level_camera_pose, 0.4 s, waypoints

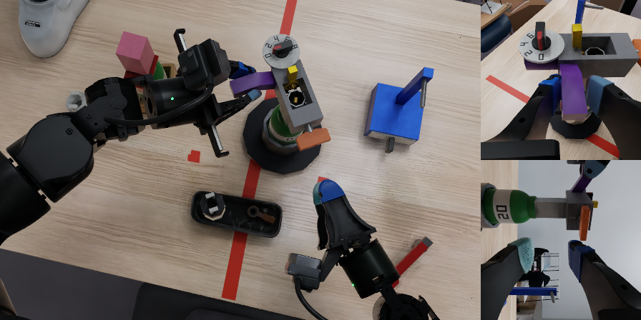R 111 654 91, -33 1 94, 0 -100 1, 33. L 16 603 219, 86 41 30, 33 -1 -94, 18. Camera 821, 0 98 19, 100 0 0
R528663273467501594500400501033 L504651305586541530533499406018

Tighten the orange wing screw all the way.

R528663273466501594500400501032 L504651305586542529533499406000
